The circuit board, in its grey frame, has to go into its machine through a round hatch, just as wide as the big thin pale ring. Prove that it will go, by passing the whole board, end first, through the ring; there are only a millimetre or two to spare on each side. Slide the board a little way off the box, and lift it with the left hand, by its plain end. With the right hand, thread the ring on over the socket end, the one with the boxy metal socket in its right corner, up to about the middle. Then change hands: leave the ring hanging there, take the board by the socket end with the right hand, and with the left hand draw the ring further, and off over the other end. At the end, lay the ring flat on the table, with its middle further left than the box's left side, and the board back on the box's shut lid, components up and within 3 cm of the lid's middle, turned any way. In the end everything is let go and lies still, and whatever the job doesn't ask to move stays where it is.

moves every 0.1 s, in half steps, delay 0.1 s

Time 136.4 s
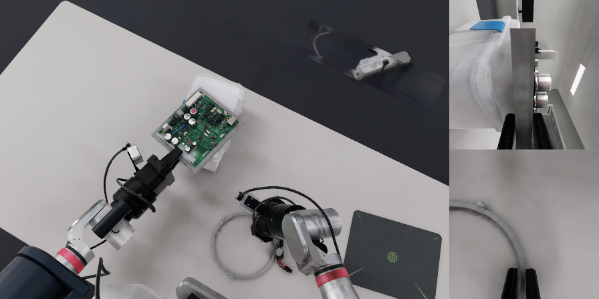C570 R525774300461589523551500586006e560700225 L473739336566500575500400500015e398711241

R500500500500500500495
R500500500500500500495
R493490499 L498492501
R485482497 L498482501
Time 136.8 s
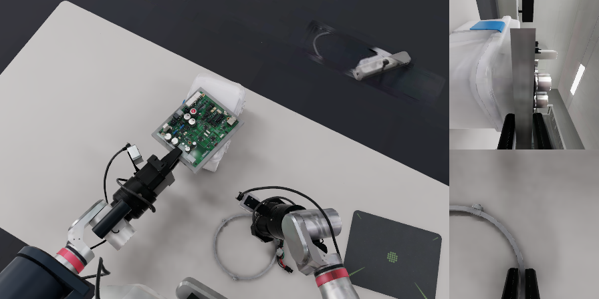C570 R524774300461589523551500586005e561700224 L473739336566500575500400500015e398711241

R483466494497506511495 L500472500
R483458491495514519495 L500466500
R492452490496520525495 L500460500503504496490
R495452487493522529495 L499460498503506496490
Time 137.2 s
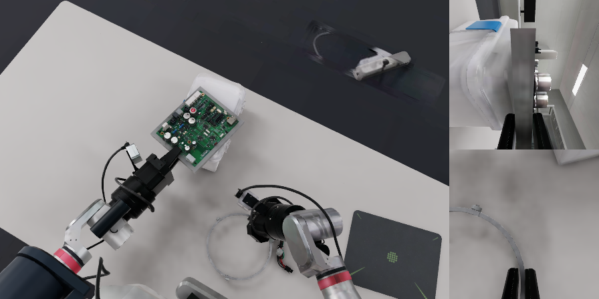C570 R520767299454585524556507582005e563700222 L472736336566502575501400501015e396709241

R505456481491524530495 L497460490502514499490
R509460479494522531495 L496460484502522499490
R518464474493522529495 L493462479503528498490
R522466474493524529495 L494460473503530496490
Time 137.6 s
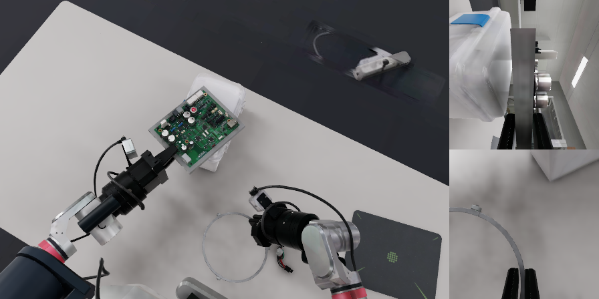C570 R521758295440575529565525571005e566701214 L471730334574502567501400502015e387704246

R526466472494524531495 L493460472503530498490
R527466471494524531495 L493460472503530498490
R527466471493524529495 L495462471503528496490
R527466471493524529495 L499462469501528497490
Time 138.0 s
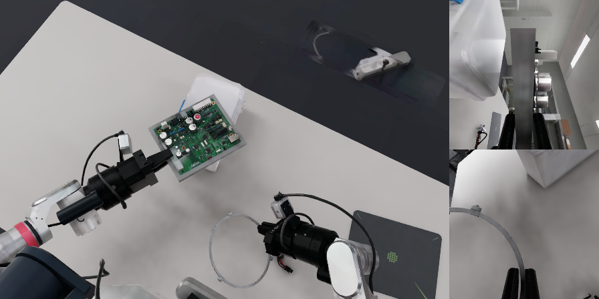C570 R525752290431563535569541560005e569702204 L469725329585502552502400501015e376694254

R527466471494524531495 L505460463501530497490
R527466471492524532495 L510460460503530496490
R526466469491524530495 L515462457503530496490
R526466469493522529495 L520462457501530497490
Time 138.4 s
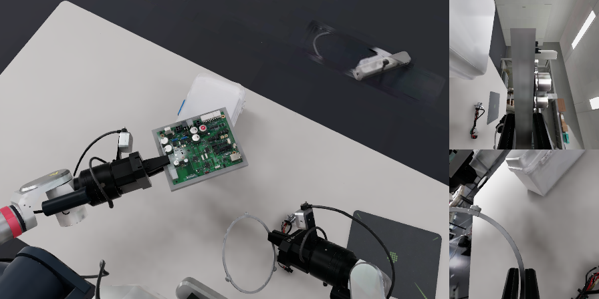C570 R530744283425547546566561544005e569702191 L469719322595502532502400501015e370684263

R526466472493524529495 L521460456501530497490
R526466472493524529495 L520460454503530496490
R519464473494522531495 L520462454503530496490
R514466476494522531495 L520462454501530497490
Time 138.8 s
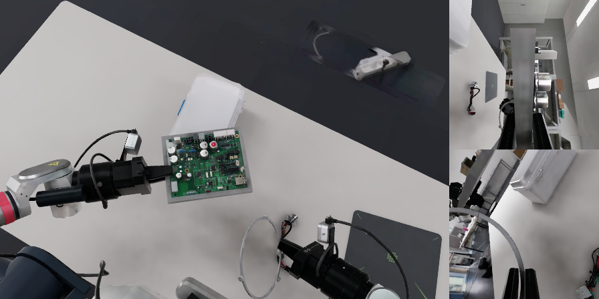C570 R535737278425535555558575531005e568702182 L472714314599502515502400500015e369677270

R505466484494524531495 L520460454501532497490
R498466485491524530495 L520460454500532496490
R493464488493524529495 L519462455500530496490
R490464490494524531495 L518462454501530497490
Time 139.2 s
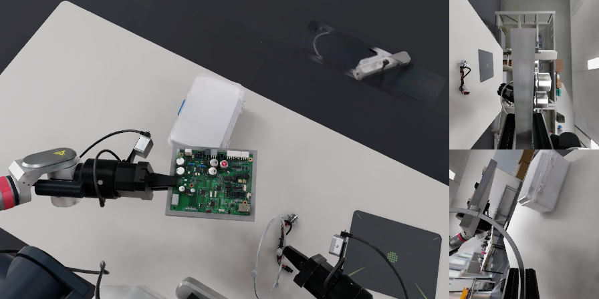C570 R536730274428522566544588518005e563702172 L475708306600502494502400500015e369671277

R484466493494522531495 L518462454501530497490
R483466494494522531495 L519462453500530496490
R481464495494522531495 L520462457500530496490
R480464493494522531495 L517462461501532497490
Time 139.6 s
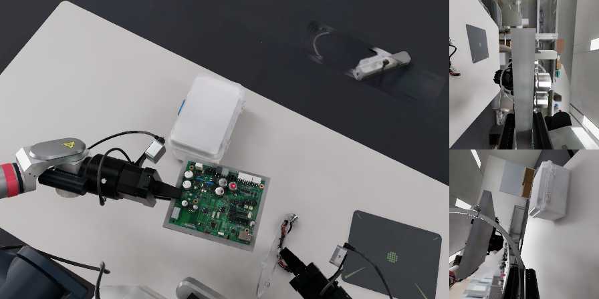C570 R533722272439509578523597507005e555703162 L479702296596502472502400500015e372667284

R482464492494522531495 L514462472501528497490
R483466491493522529495 L512462480501526497490
R488472491496514518495 L508468489501518497490
R492478490499506510495 L505474493501508497490
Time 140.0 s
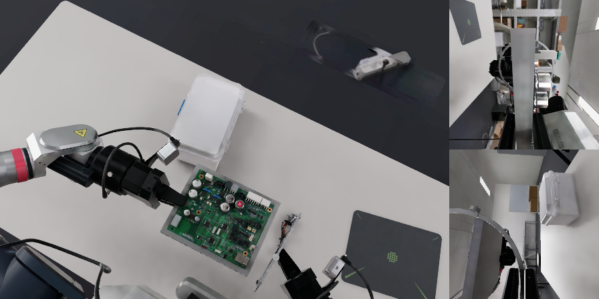C570 R530716271450501587503600500005e547702155 L481696292589502455502400500015e376665290

R498488497 L502484495
R500496500 L503488496
L502492499
L501492497
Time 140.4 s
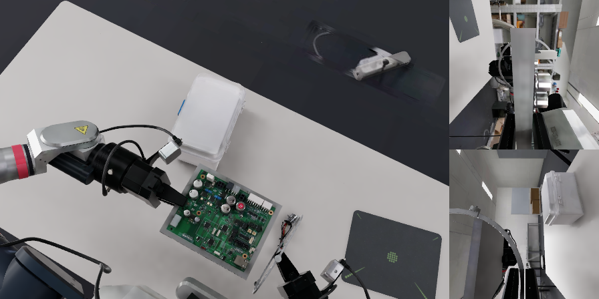C570 R529714270452500588500600500005e546701153 L481694291588502453501400499015e376664291

L503492496
L503492496
L501492497
L501494497
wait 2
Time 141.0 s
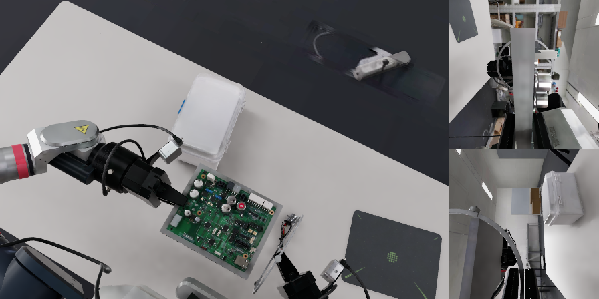C570 R529714270452500588500600500005e546701153 L482693291588501453501400499015e376664291

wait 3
R494504510
R489508517501500502495
R488510516
R483506514
R476504514
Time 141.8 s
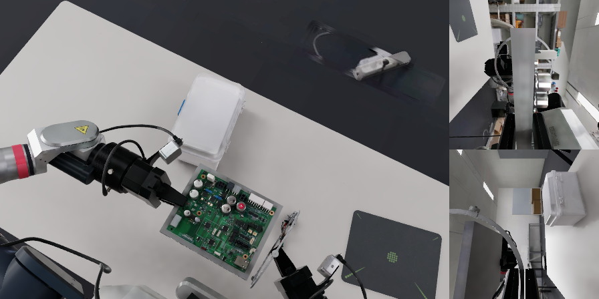C570 R527715273452499588499600500005e545703156 L482693291588501453501400499015e376664291

R478502510
R484500509500496500495
R488500511500494500495
R485502510500488500495
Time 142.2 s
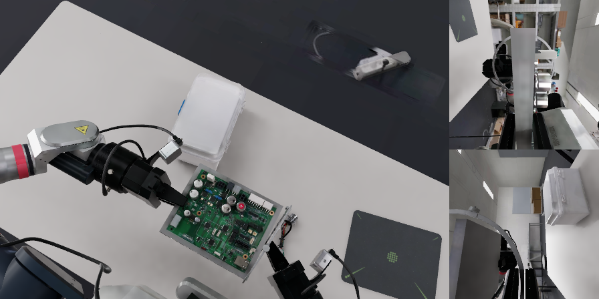C570 R524714275451499587499600501005e546704158 L482693291588501453501400499015e376664291

R484504509500486500495
R480502509500490500495
R475502512
R473504513
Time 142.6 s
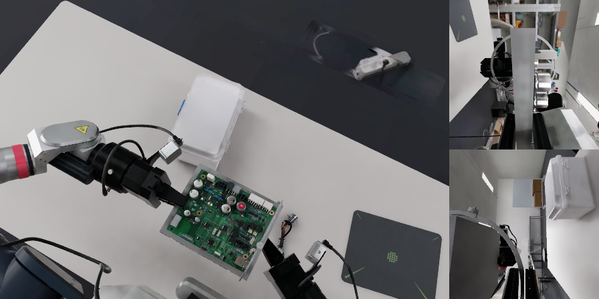C570 R520715278445498584498600501005e549706162 L482693291588501453501400500015e376664291

R472502511500496500495
R472500511
R473500513
R470500512502498499495
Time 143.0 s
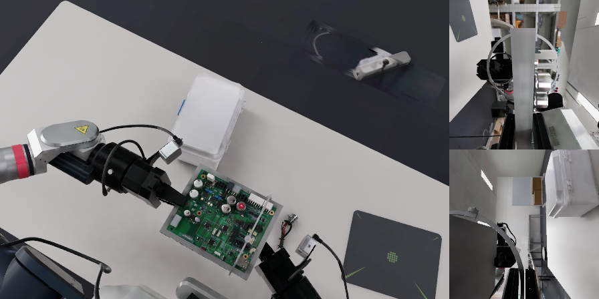C570 R515715280444499583498600500005e549707164 L482693291588501453501400500015e376664291

R479500507
R482502508
R481504511
R476502511
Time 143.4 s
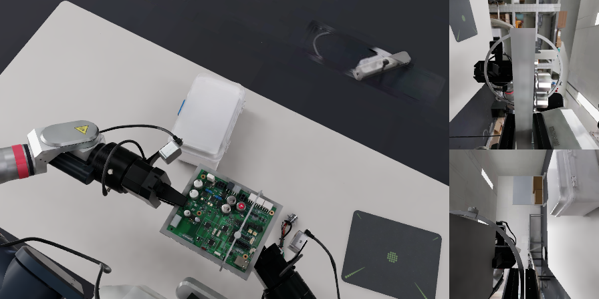C570 R511714282444498582499600502005e548708167 L482693291588501453501400500015e376664291

R480502509
R482502508
R482502508
R483502507
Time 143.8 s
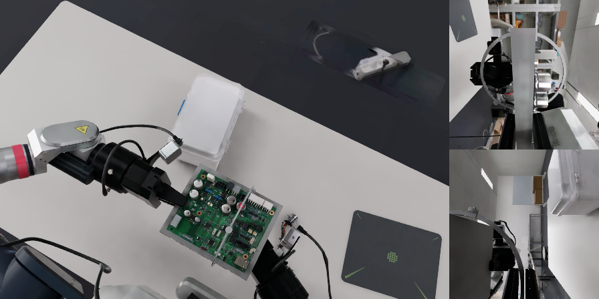C570 R507715284444498583499600501005e548709169 L482693291588501453501400500015e376664291

R485502506
R487502505
R489502504
R490502503
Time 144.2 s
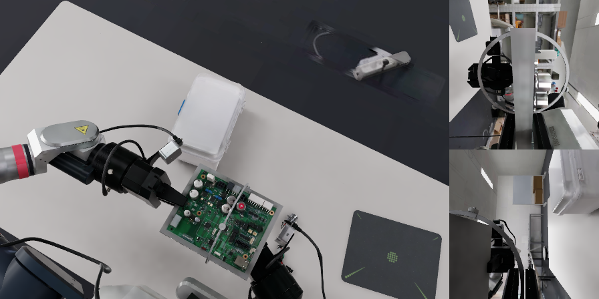C570 R504714286443498582499600501005e548710170 L482693291588501453501400500015e376664291

R490502503
R490502503
R490502503
R492504502
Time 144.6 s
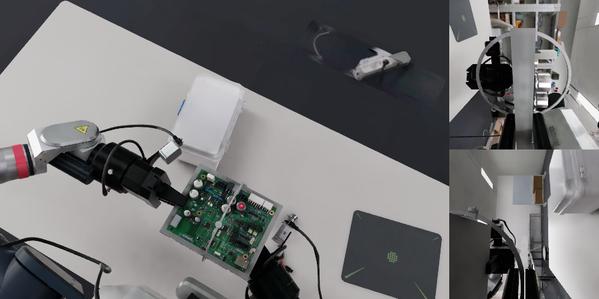C570 R503714287443498582499600502005e548711171 L482693291588501453501400500015e376664291

R494504501
R495504503
R495502503
R494502501
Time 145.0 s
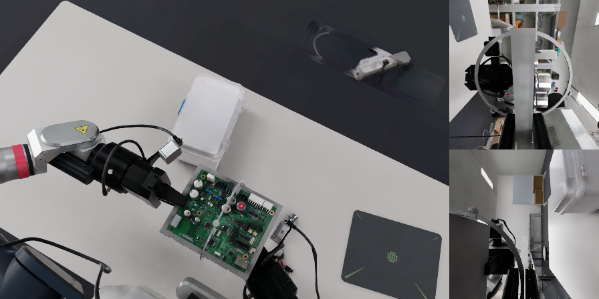C570 R502714287443498582499600502005e548711172 L482693291588501453501400500015e376664291

R496506500
R497508499
R499508498
R499508498
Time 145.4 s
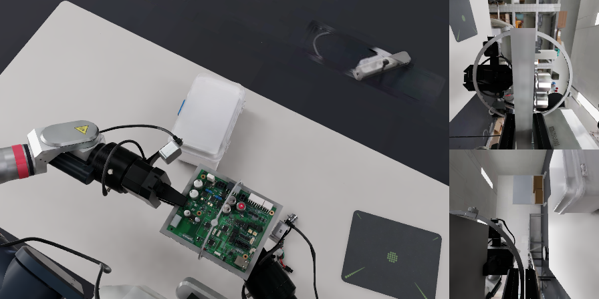C570 R501715288443498582499600502005e547711172 L482693291588501453501400500015e376664291

R499508498
R499508498
R499510498
R499508498
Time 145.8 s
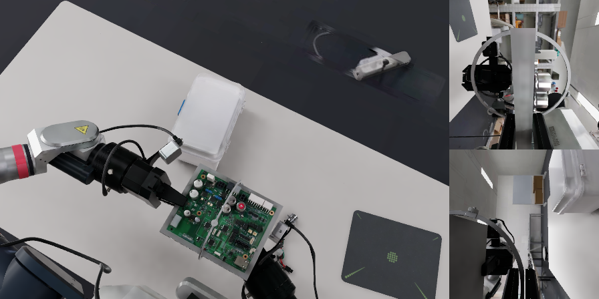C570 R501716288443498582499600502005e546712172 L482693291588501453501400499015e376664291

R499506498
R499504498
R499504498
R499504498
R499504498
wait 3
R497502499499498498525
R497500499499498498525
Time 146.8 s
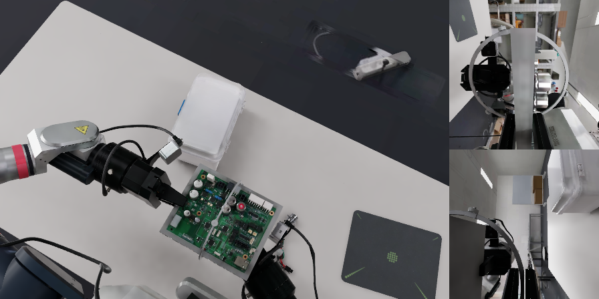C570 R501717287443498582499600501008e546712172 L482693291588501453501400499015e376664291

R500498500500500500519
hold
hold
hold
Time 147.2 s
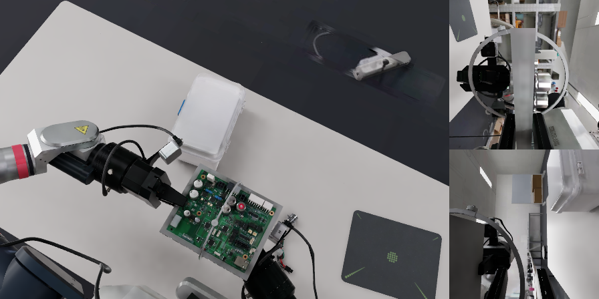C570 R501717287443499582499600501029e546711172 L482693291588501453501400499015e376664291

hold
R510498494500498500500
R520498487
R524498482500496500500
R522498481500494500500
R523498483500494500500
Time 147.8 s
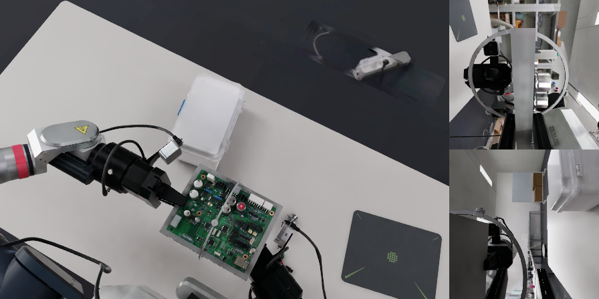C570 R504716285441498581499600501029e548710170 L482693291588501453501400500015e376664291

R524500482
R524500482499496498500
R523500483
R522494486500496500500
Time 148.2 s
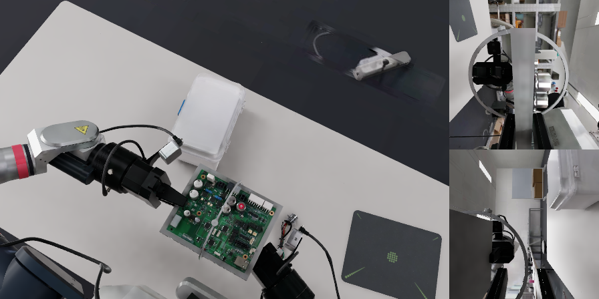C570 R509715281438499579499600501029e550708168 L482693291588501453501400500015e376664291

R521490484500494500500
R522488486500494500500
R522486486
R522486486500496500500
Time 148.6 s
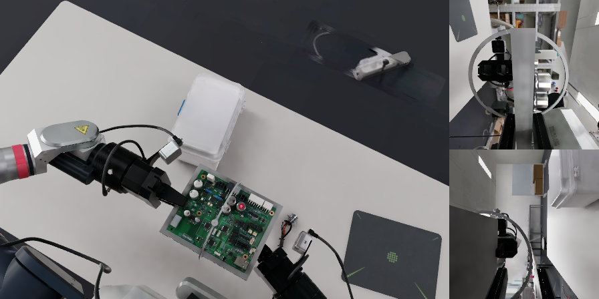C570 R513713279436498577499600501029e552707167 L482693291588501453501400500015e376664291

R521488484500494500500
R522488486498494501500
R520490487
R529458477499490498505
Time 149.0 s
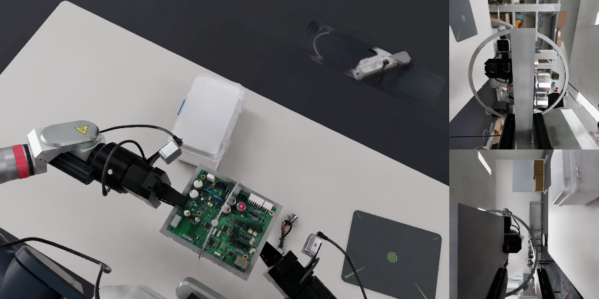C570 R518710276433498574499600501029e557703165 L482693291588501453501400500015e376664291

R539424467500482500505
R523420476502484499510
R498432488501488497508
R493462495502494499500
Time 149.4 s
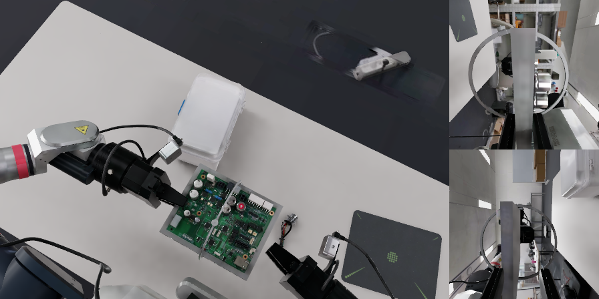C570 R523697271426499567498600500039e564698164 L482693291588501453501400500015e376664291

R500488500
hold
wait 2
R496500505
R492500507
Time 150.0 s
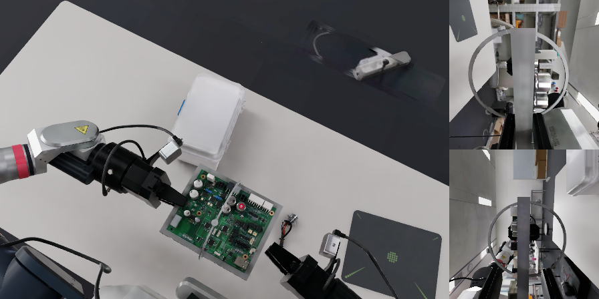C570 R522694270425498566499600501041e566696165 L482693291588501453501400500015e376664291

R490500508
R490500508
R491500505
R491500505
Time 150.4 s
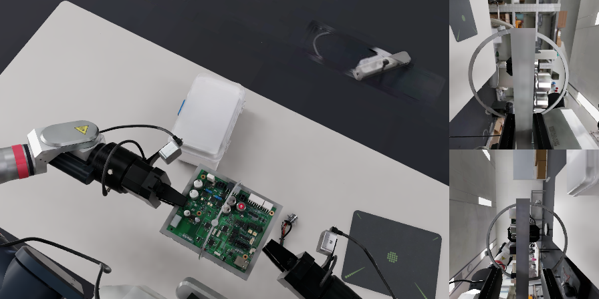C570 R521694272425498566499600501041e567697166 L482693291588501453501400500015e376664291

R491500505
R494500506
R494500506
R496500505
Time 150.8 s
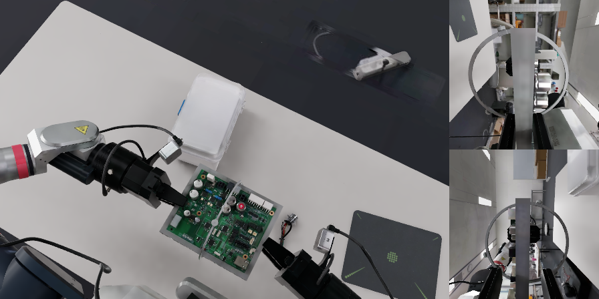C570 R519694273425498566499600501041e567697167 L482693291588501453501400500015e376664291

R495500503
R495500503
R493500504
R493500504
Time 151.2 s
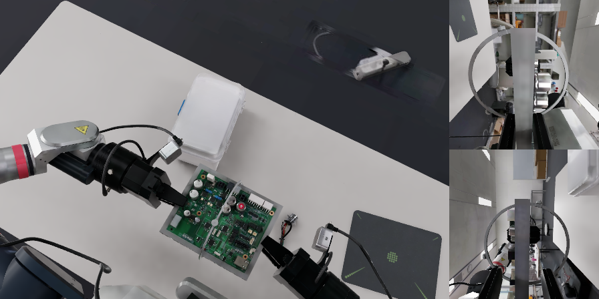C570 R519694274425498566499600501041e567697168 L482693291588501453501400500015e376664291

R495500503
R495500503
R494500506
R494500506
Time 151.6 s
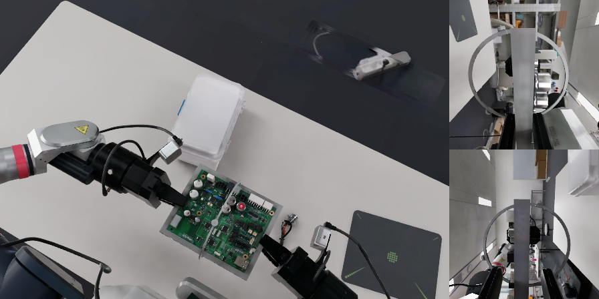C570 R518694274425498566499600501041e567698168 L482693291588501453501400500015e376664291

R495500503
R498500501500498500460
R498500501500498500460
R500500500500500500472
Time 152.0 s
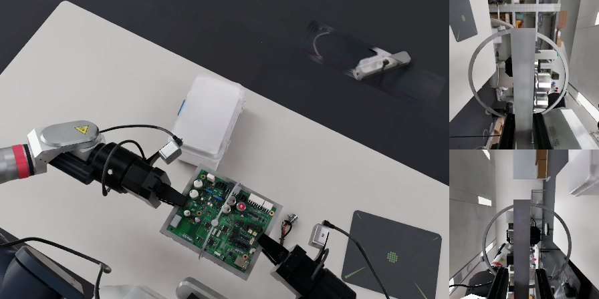C570 R517694275425498566499600501021e567698169 L482693291588501453501400500015e376664291

R499500498500500500485
R500500500500500500485
R500500500500500500485
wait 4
L500500500500500500522
L500500500500500500522
L500500500500500500517
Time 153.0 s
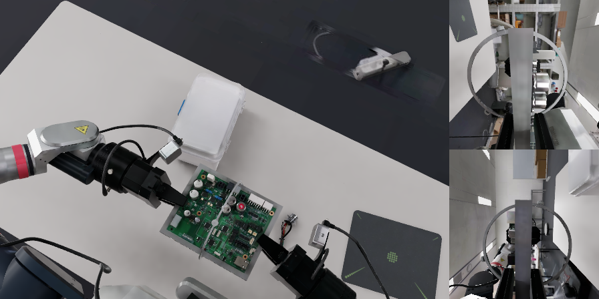C570 R517694275425499566499600501015e567698169 L482693291588500453500400500026e376664291

hold
hold
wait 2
L490502506
L479502512
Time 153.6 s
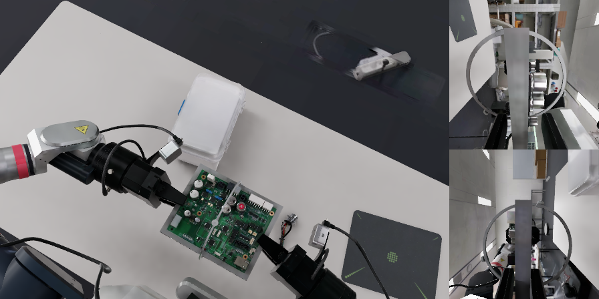C570 R517694275425499566499600501015e567698169 L481693291588500453500400500035e376664291

L472504516
L474504515
L481502511
L490514508500494500500
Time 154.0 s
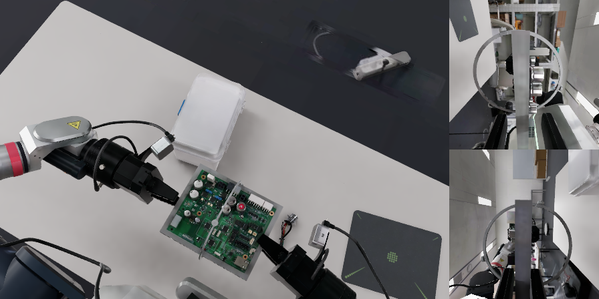C570 R517694275425499566499600501015e567698169 L477693293588500453500400500035e375663290

L497526506500490500500
L499530507498488501500
L499530507499488503500
L501532506499488503500
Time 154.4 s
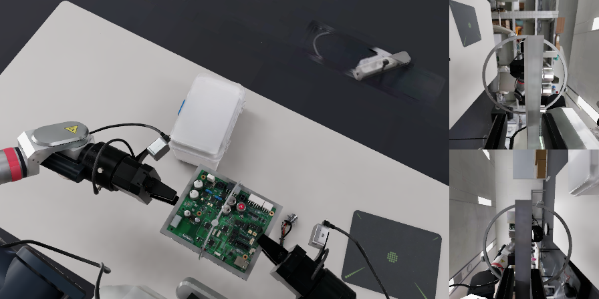C570 R517694275425499566499600501015e567698169 L476698295591500458500400499035e374665288

L500532504500488500500
L499528503500490500500
L505524502499490503495
L515524498499490503495
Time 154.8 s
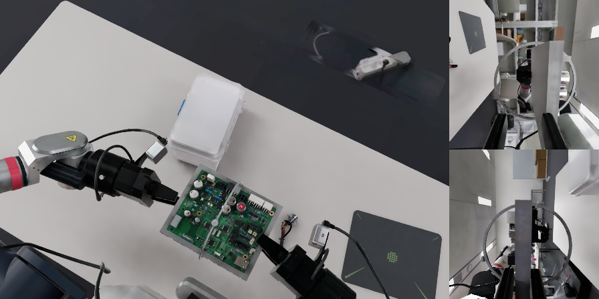C570 R517694275425499566499600501015e567698169 L476703296594500465500400499035e373668286

L518524495498490501500
L518524495500488500500
L519526497501488502500
L518526495499488503500
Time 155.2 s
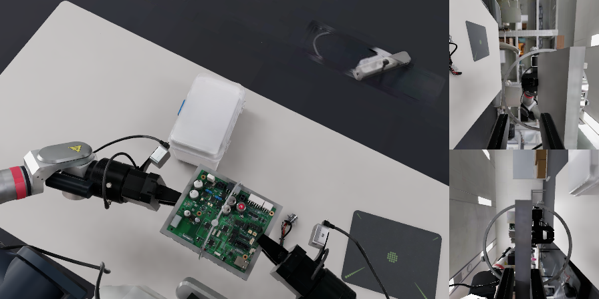C570 R517694275425499566499600501015e567698169 L480707295596501473501400499031e373672284

L513518495498490501500
L515516494498492501500
L521518493500492500500
L523518492500490500500
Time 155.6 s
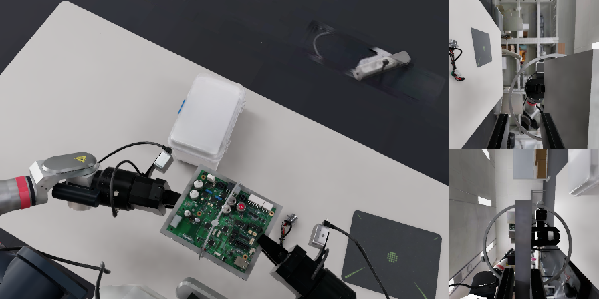C570 R517694275425498566499600501015e567698169 L483710295598502479501400499031e374676281

L523516492500490500500
L522518490499490503500
L522518490499490503500
L520516491500490500500
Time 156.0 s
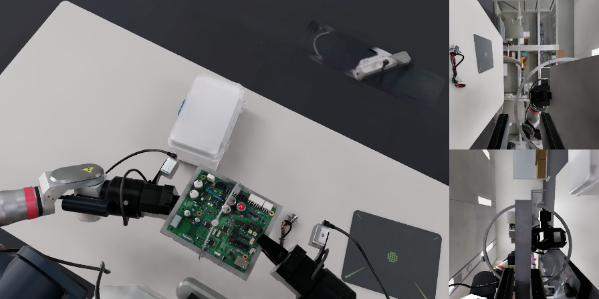C570 R517694275425498566499600501015e567698169 L488714293599502486502400499031e375681278

L513512495500494500500
L512508493498496501500
L516504491
L517502490500496500500
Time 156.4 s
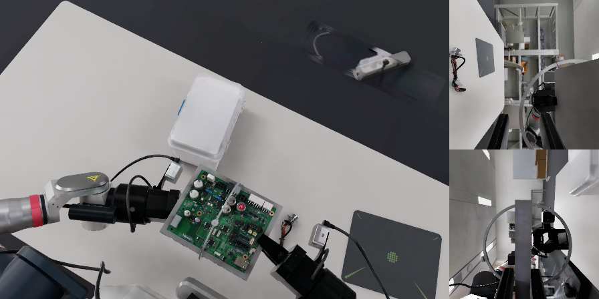C570 R517694275425498566499600501015e567698169 L492716292600502491502400499031e376685276

L515504494
L514504492498496501500
L512504493
L510502492500496500500
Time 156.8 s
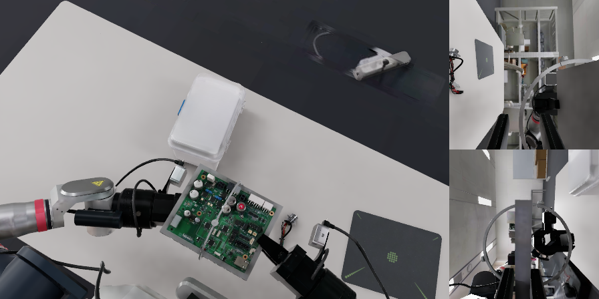C570 R517694275425498566499600501015e567698169 L495716290600502493502400499031e377687275

L510504494
L509504495
L507504496
L507502496501498502500
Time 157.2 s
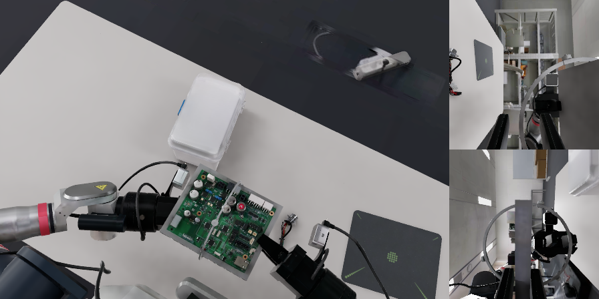C570 R517694275425498566499600501015e567698169 L496716289600502495502400499031e378689274

L507502496
L507502496
L507504496500498500500
L507504496
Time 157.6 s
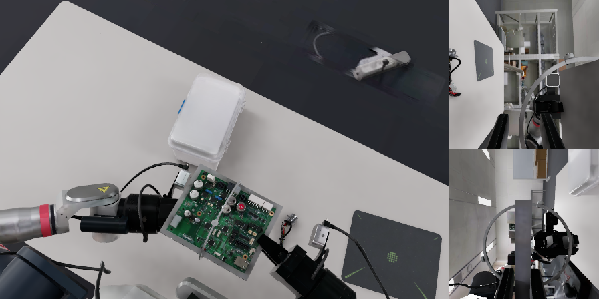C570 R517694275425498566499600501015e567698169 L498716289600502496502400498031e378690274

L504504495498498501500
L504504495
L506502494500498500500
L507502496
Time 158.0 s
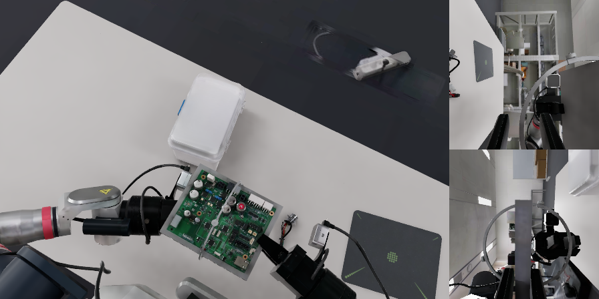C570 R517694275425498566499600501015e567698169 L499717288600502497502400499031e379691273

L505504497499498503500
L505504497
L504502495
hold
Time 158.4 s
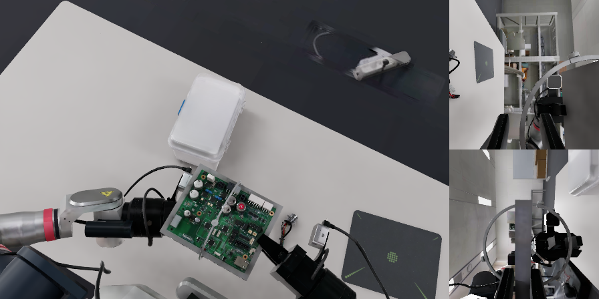C570 R517694275425498566499600501015e567698169 L500717288600502498502400499031e379692272

hold
hold
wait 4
L500500500500498500469
L500500500500498500469
